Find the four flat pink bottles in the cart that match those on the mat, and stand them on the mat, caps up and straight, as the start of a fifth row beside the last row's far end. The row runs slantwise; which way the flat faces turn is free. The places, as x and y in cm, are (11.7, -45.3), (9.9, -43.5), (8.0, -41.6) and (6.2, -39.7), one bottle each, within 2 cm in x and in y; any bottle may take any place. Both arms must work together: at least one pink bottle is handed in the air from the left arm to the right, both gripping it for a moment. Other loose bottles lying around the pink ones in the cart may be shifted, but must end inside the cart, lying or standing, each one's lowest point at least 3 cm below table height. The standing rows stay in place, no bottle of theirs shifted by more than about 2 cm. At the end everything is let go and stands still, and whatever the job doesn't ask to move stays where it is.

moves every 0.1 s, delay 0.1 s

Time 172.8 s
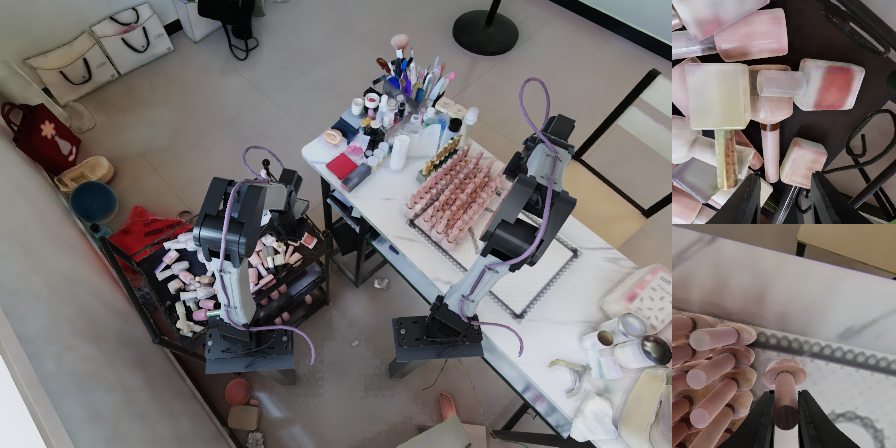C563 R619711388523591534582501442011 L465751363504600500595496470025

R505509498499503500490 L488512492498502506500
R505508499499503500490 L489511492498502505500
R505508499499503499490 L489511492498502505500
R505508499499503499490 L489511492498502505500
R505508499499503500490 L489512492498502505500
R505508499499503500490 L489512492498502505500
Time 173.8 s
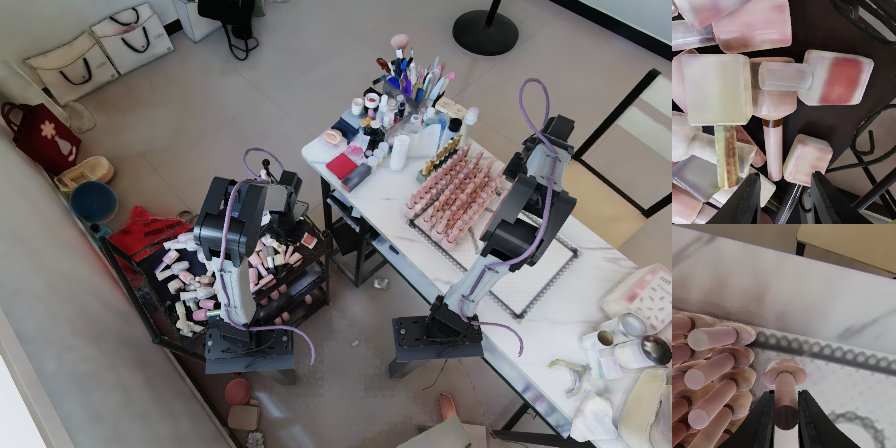C563 R619712388523591534582500442011 L464753362503600499595497470025

R505507499499503500490 L492507497499501504500
R505508499499503500490 L492507497499501504500
R505507499499503500490 L492507497499501504500
R505507499 L493506497499501504500
R505506499 L494505497499501503500
R505506500 L495504497
R505505500 L496503497
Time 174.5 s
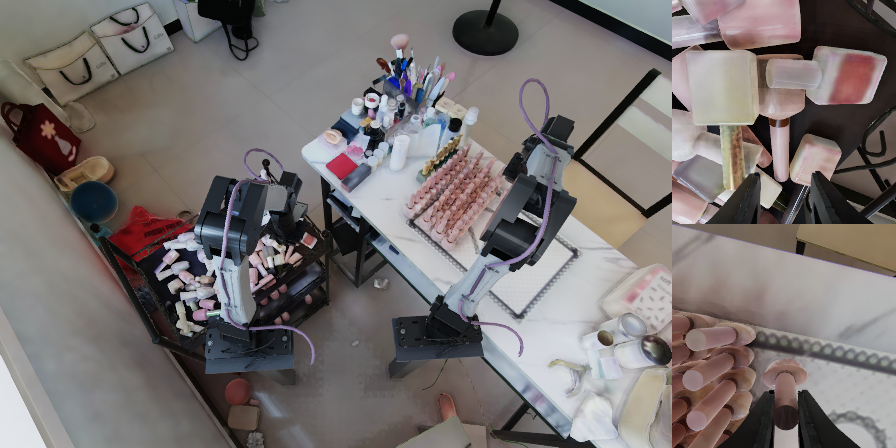C563 R619712388523591533582501442011 L463754362501600499595499469025

R505505500 L497503497
R505505500 L497502497
R504505500 L498502498
R505505500 L498502498
R505505500499503499490 L498505498
R506506501499504498490 L498507498
R506507502499505498490 L498510499
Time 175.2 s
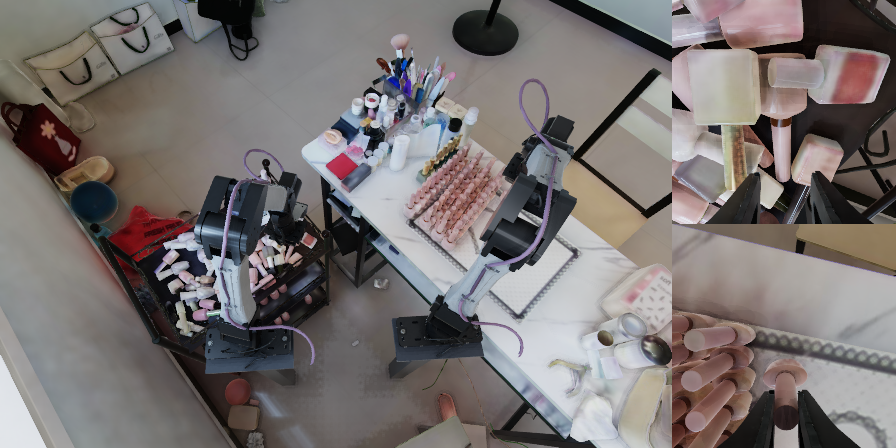C563 R619712388523592533581500442011 L463754362500600499595499469025

R506507503499505498490 L498511499500499501500
R505507504500505498490 L498510499
R505506504500505498490 L498510499
R506506504500505498490 L498510500
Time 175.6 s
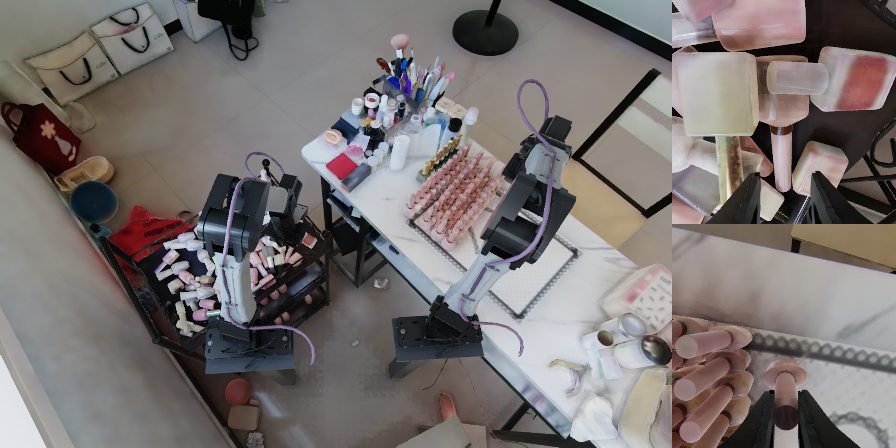C563 R620713388525592532580499439011 L463757362500600498595499469025

R506506504500505498490 L498509500
R506507504500505498490 L498510499
R506506504500505498490 L498510499
R506505504500504498490 L498509498
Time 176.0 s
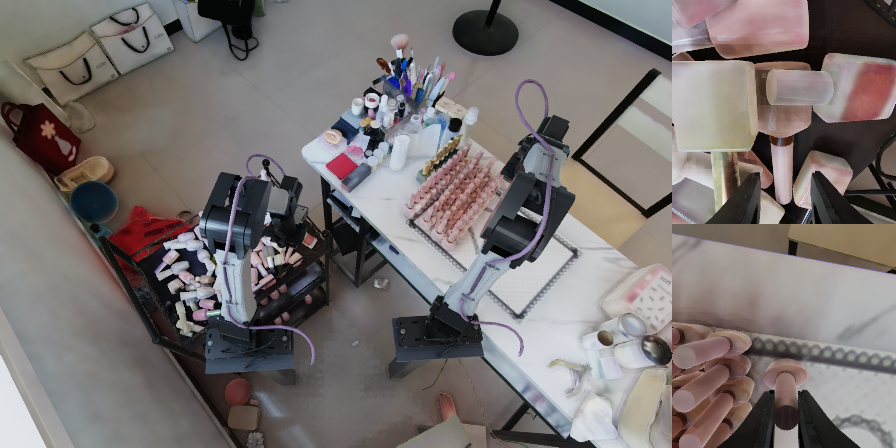C563 R620714389526591531578499437011 L463759362500600499595499469025

R506505504500504498490 L498510498
R506505504500504498490 L498510498
R506504504500504498490 L498510498
R506504504500503498490 L497510498
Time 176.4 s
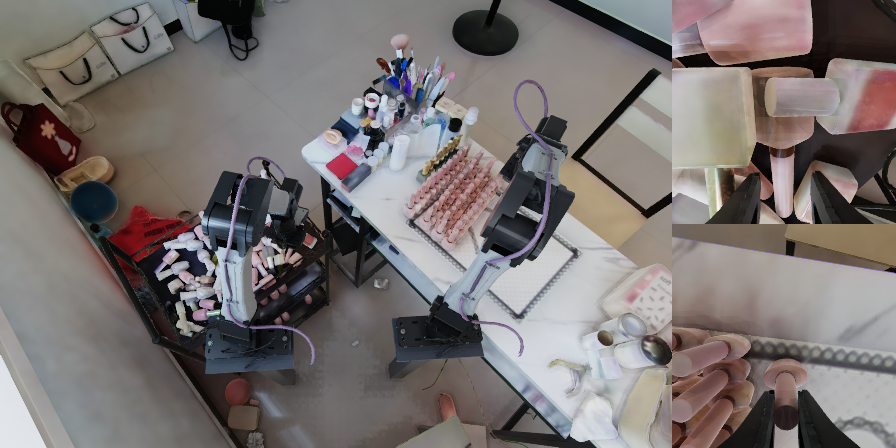C563 R620715390527591530576499436011 L463761363500600499595499469025

R506504504500503498490 L498510498
R506504504 L498509497
R506504504 L497510497
R506504504 L497511497
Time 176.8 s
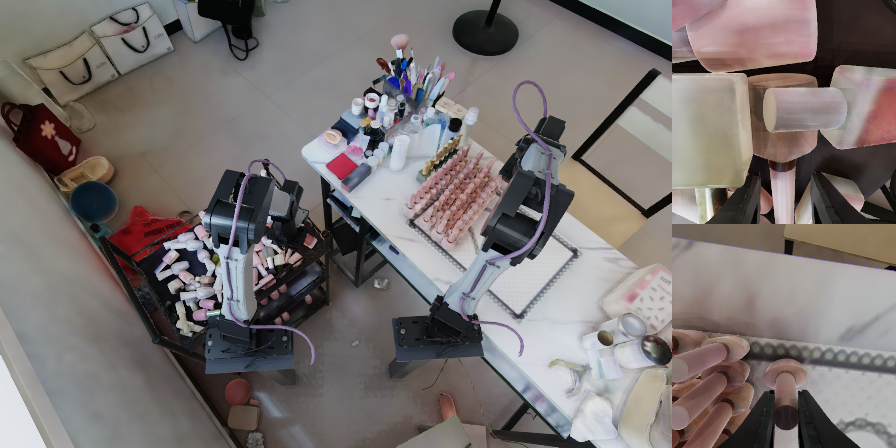C563 R620716390527592529576498435011 L463764363500600499595499469025

R506504503 L497510497
R506504503 L497510496
R506505502 L497510496
R505505502 L497508496
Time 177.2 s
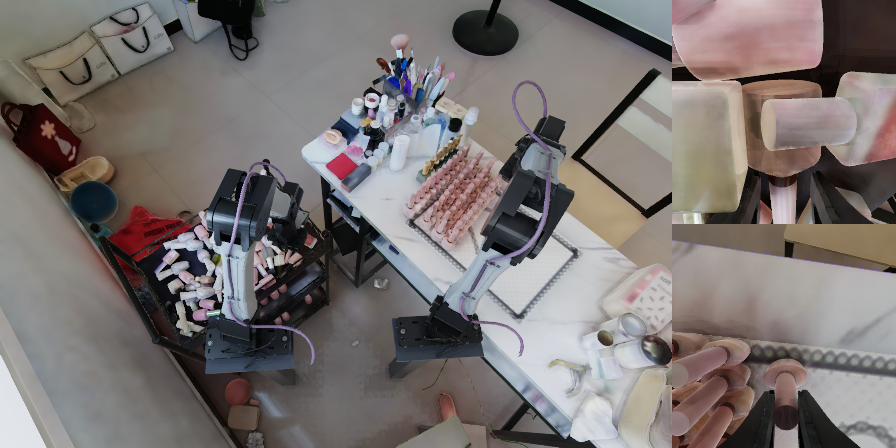C563 R620716390528591530576498435011 L463766363501600499595499469025

R505504502 L497506496
R505504501 L497504496
R505504501 L497503497
R505504501 L497503496
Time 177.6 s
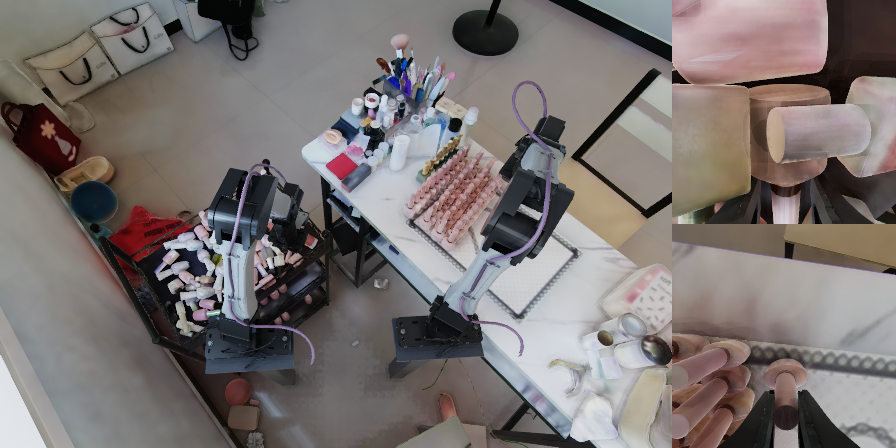C563 R620717390528591530576498435011 L463767363501600500595499469025

R505504501 L497503496
R505504501 L497503496
R505504501 L497503496
R504503501 L497503496
R503503500 L497503497
R501504499 L498502497
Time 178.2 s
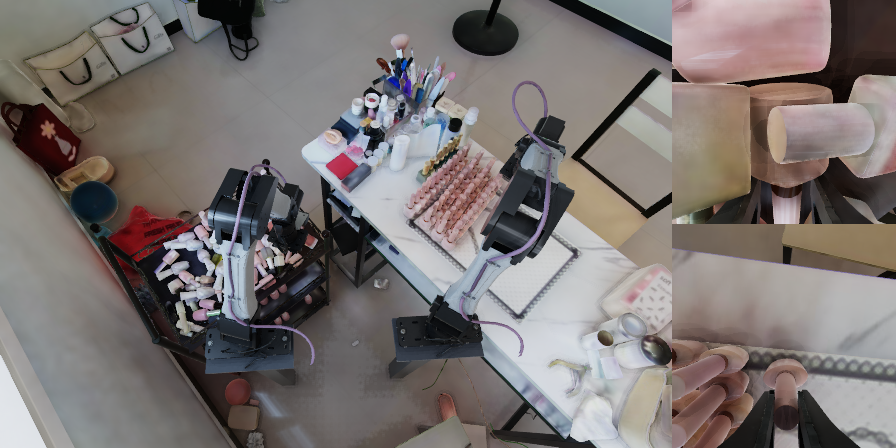C563 R621717391529591530575498434011 L463767362500600499595500469025

R500504499 L499501498
R500503498
R499503498
R499504498
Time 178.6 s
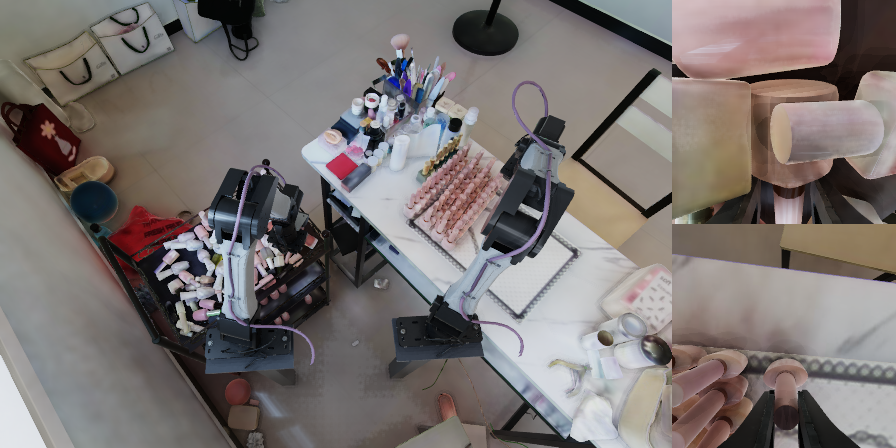C563 R622717391530590531574498433011 L462768362500600499595500469025

R499503498
R499502498499499501540 L500500499499500500475
R498502497498499501540 L500500499499499500475
R498490497499499501540 L500500499499499500487
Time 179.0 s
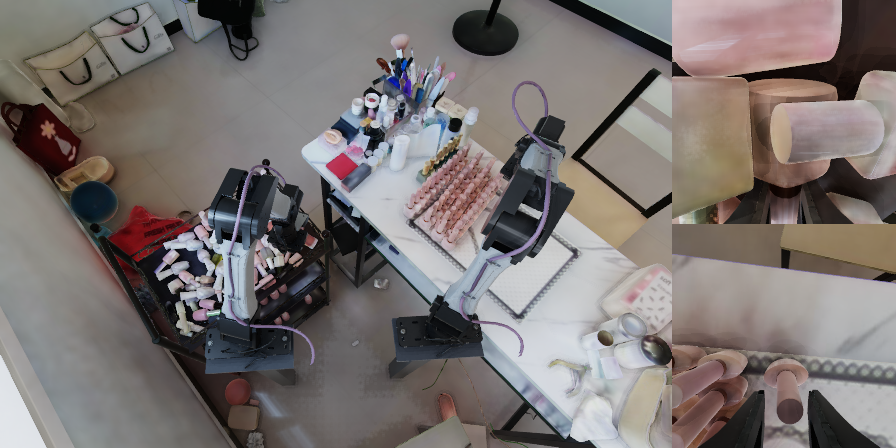C563 R622717391530590531574498433022 L462768362500600499595500469014

R498477497499499501515 L500500499499499500487
R495462496501498501509 L500500499499500500487
R491451494502496500500
R489460492502496501500
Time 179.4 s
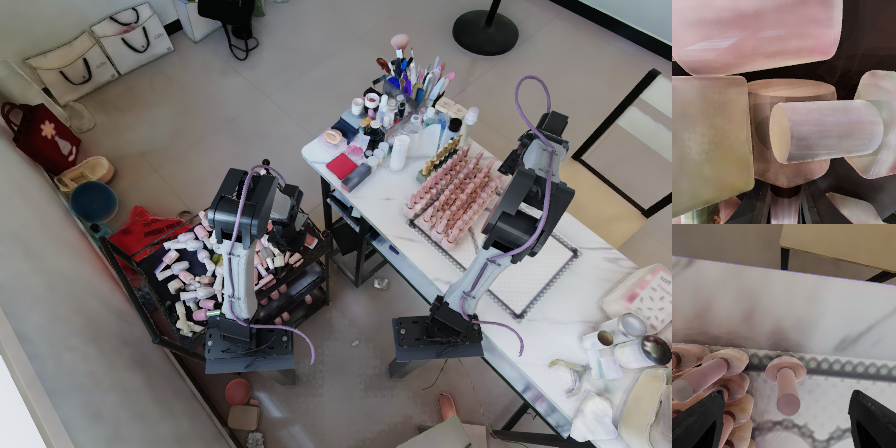C563 R622713391530591529574497433064 L462768362500600499595500469014

R481464487504491501500 L499498497
R473468486507485501500 L498497495
R464475482509480502500 L497493490
R460479482511477502500 L495488485
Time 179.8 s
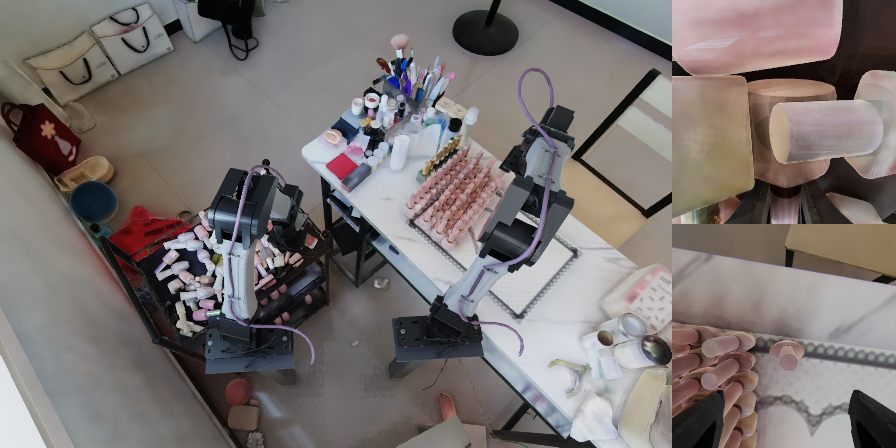C563 R618706388527590533578499438064 L462768362500600499595500469014

R460482485513475502500 L494478483
R460483488514474501500 L495468487
R460483489515473501500 L499457496502499499490
R461482489516473501500 L502451499501498498490
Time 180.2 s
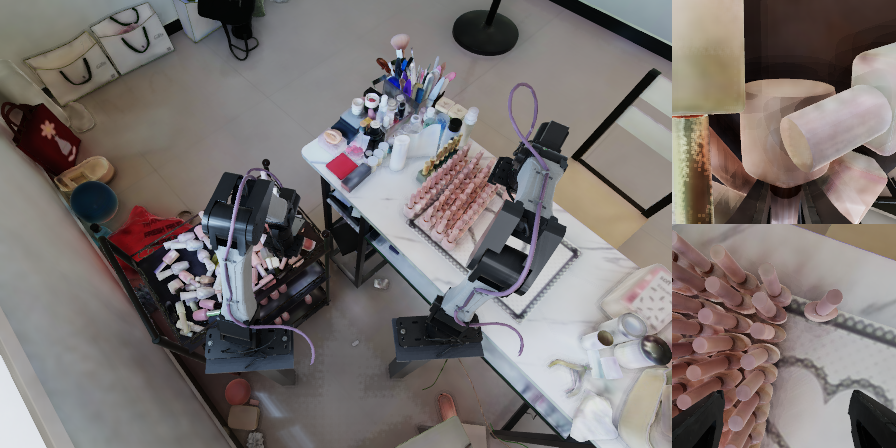C563 R606704381517588544590505456064 L460764356498600496595500470014

R461482489516473501500 L507450500498493497490
R460483488516473501500 L512449500494489496490
R459483488516473501500 L517450500491484495490
R458484487515473501500 L522449497488480494490
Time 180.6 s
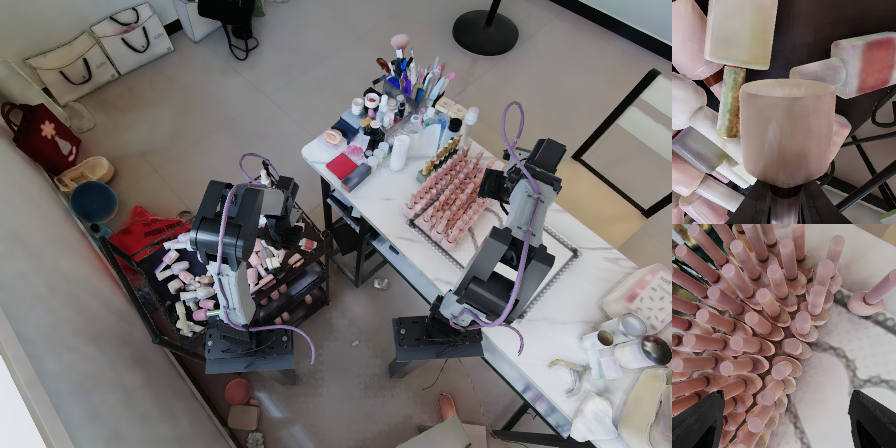C563 R596701375504583556597511477064 L461751357499600494597500476014

R457484486515473501500 L524450493486478493490
R456485485515473502500 L526449491485476492490
R455486483515473503500 L530454488484476492490
R454487482514472503500 L534458486483476492490
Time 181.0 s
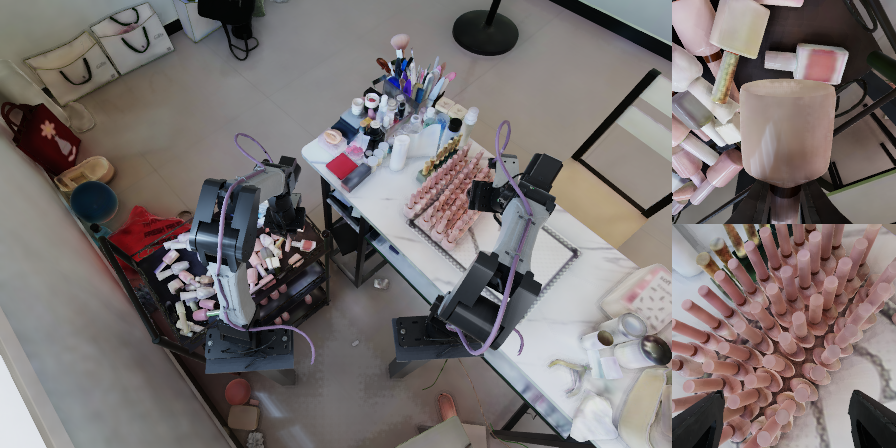C563 R586699371490576564599512501064 L466738360506599485600493498014

R453487481514472503500 L541466484482476492490
R452488480514472503500 L545472483481475492490
R452488478514472504500 L548476483481475492490
R451488477514473504500 L549476485482474492490
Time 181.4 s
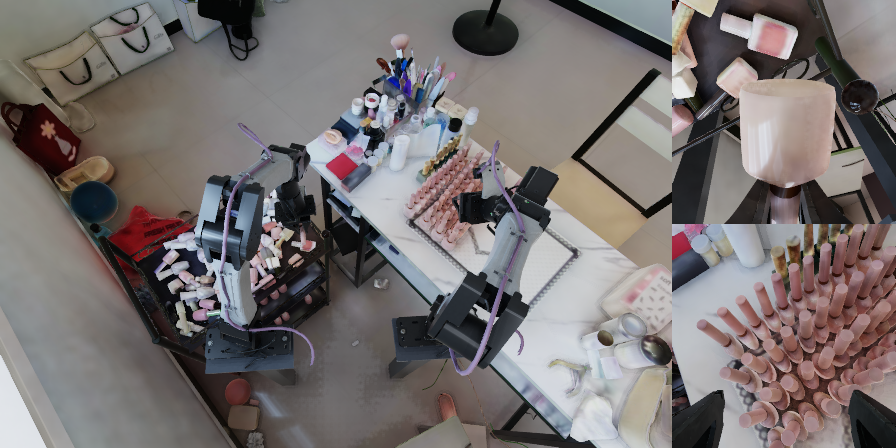C563 R577697366476570567597512522064 L475730359515596477598489518013

R451488477514473505500 L550475488482474492490
R451489476514473505500 L550474489482474492490
R450488476514472505500 L550474490482474492490
R450488476514472505500 L550474489482474492490
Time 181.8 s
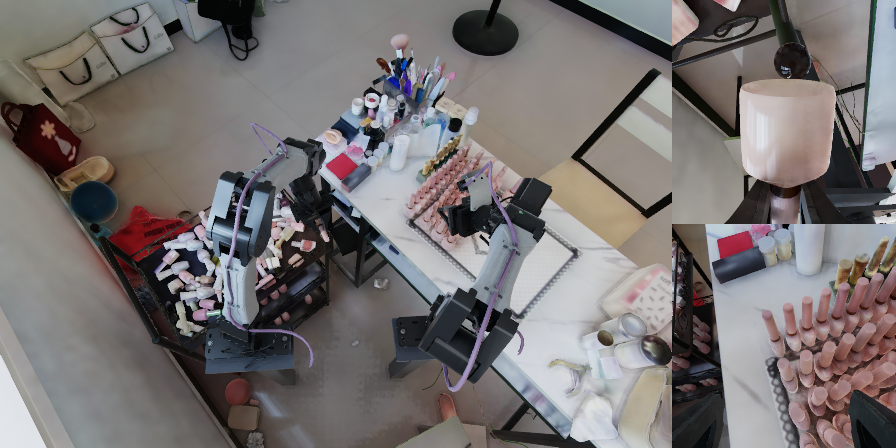C563 R566695361460563567589510544064 L488725357527591468590488541013

R449488475514473506500 L551474490482474492490
R449488475514473506500 L551473490482473492490
R449491477513473506500 L551473491482473491490
R450492481513474507500 L552473493482473491490
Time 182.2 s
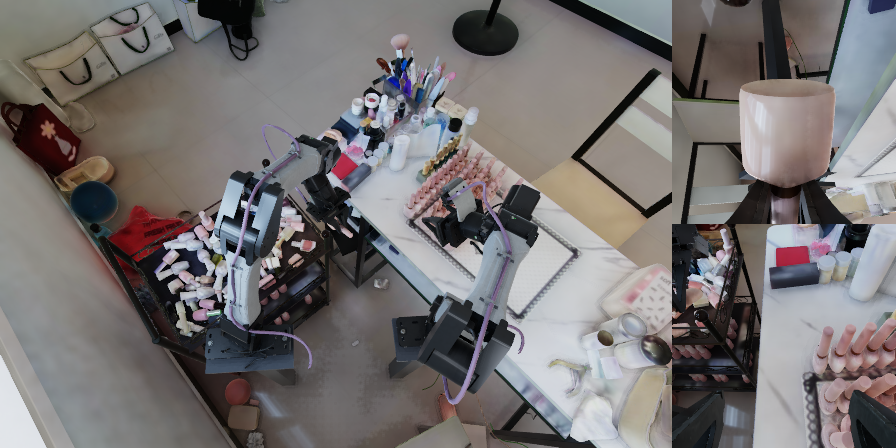C563 R555694355444556561576504565064 L502721356539585464577491563013

R451496486513474507500 L552472497484474490490
R452497490513476507500 L552471499485476490490
R456500495513479506500 L544474500488480490490
R463500499512484506500 L535476501491485491490
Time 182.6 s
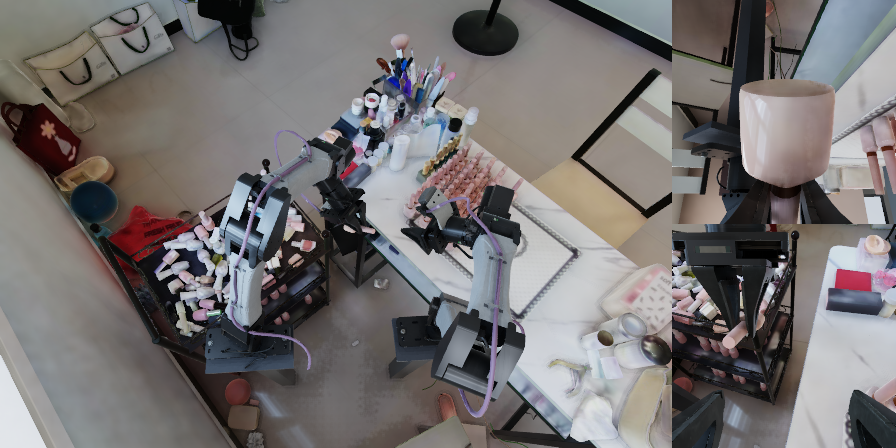C563 R539696351427549547554500584064 L516716354553577463557500582013

R473498501510489506500 L525479502494489492490
R480498504508494506500 L518481501497494493490
R484499504506496506500 L514482499498497493490
R485501502504497505500 L512483498499499493490
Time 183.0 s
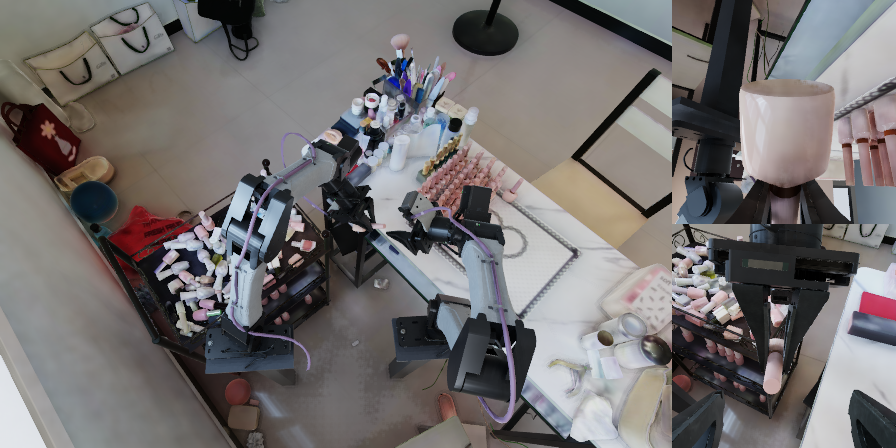C563 R532698351421546542544495589064 L520715355558574465548504588013

R488500502503498504500 L511483497500500493490
R490500502503499504500 L510483497500500494490
R493500501502499503500 L510484497500501494490
R493502500501499503500 L509483497500501494490
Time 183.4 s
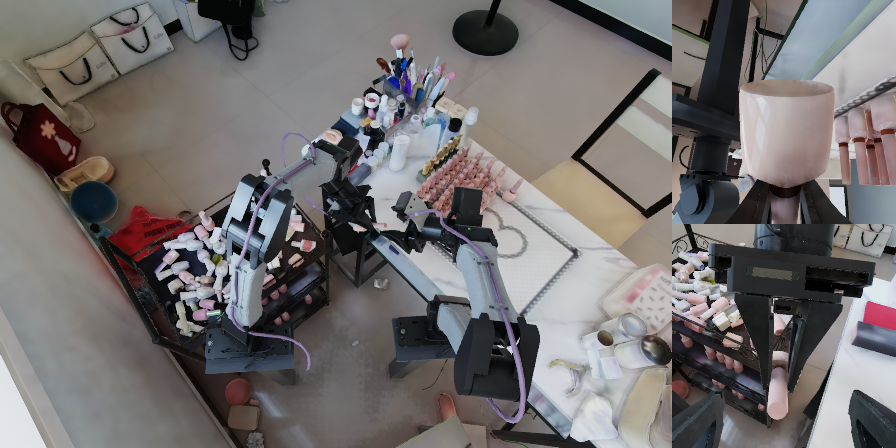C563 R528700353420543541543494590064 L521715355559573466546505588013

R493502500 L509483497500501494490
R492504499 L509483497500501494490
R494502498 L509483497500501494490
R496500497 L509484497500501494490
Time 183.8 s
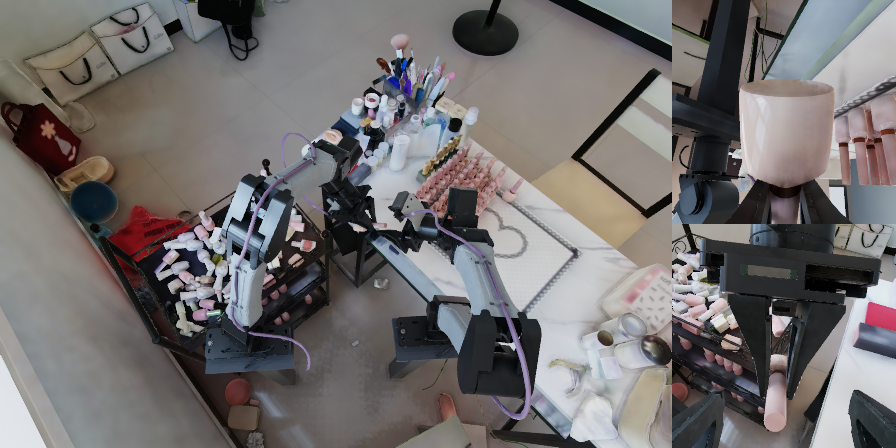C563 R527701354419542541543494590064 L521715355559573465546505589013

R497498497 L509483497500501494490
R497498495 L508485497501501494490
R497499495 L507485498501501495490
R497499494 L507486498501501495490
